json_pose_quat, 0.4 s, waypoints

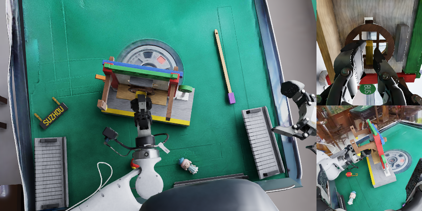R 323 -263 337, 47 88 1, 85 -45 -27, 120. L 416 58 155, 100 -3 2, -2 -1 100, 10. Camera 216 33 1147, 17 -2 -98, -13 -99 0
{"right": {"position": [0.323, -0.263, 0.337], "rotation": [0.446, -0.647, -0.274, -0.555], "gripper": 0.120}, "left": {"position": [0.416, 0.058, 0.155], "rotation": [0.508, 0.505, 0.485, 0.502], "gripper": 0.010}}

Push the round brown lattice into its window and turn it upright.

{"right": {"rotation": [0.445, -0.647, -0.274, -0.555], "gripper": 0.121}, "left": {"position": [0.419, 0.058, 0.154], "rotation": [0.507, 0.503, 0.493, 0.497], "gripper": 0.000}}
